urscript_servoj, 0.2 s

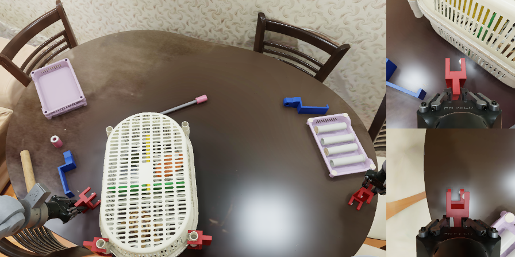R joints -46 -2 -33 73 -32 41 -30, 229 -693 35, 0 0 -100, 83 56 0, 20. L joints -27 -34 112 -91 -71 10 16, 474 228 38, 25 -43 -86, -86 -51 0, 20. Camera 66 -25 1026, 50 -16 -85, -30 -95 0
servoj([-0.8079, -0.0367, -0.5772, 1.2779, -0.5606, 0.7198, -0.5268]) # right
rq_move(205) # right
servoj([-0.4671, -0.5942, 1.9566, -1.5965, -1.2471, 0.1748, 0.2815]) # left
rq_move(205) # left

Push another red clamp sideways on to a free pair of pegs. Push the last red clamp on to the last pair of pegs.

servoj([-0.8042, -0.0328, -0.5733, 1.2755, -0.5584, 0.7227, -0.5350]) # right
rq_move(255) # right
rq_move(255) # left
